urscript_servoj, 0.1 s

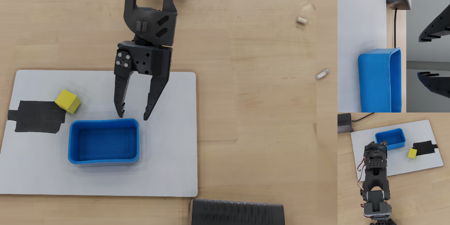R joints 9 -11 48 2 -87, 264 -50 77, 78 -14 -61, 15 99 -2, 25. Camera 390 -1 446, -31 0 -95, 1 100 0
servoj([0.1563, -0.2003, 0.8301, 0.0322, -1.5178])
rq_move(199)

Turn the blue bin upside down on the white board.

servoj([0.1500, -0.0406, 0.7785, -0.0751, -1.5225])
rq_move(201)
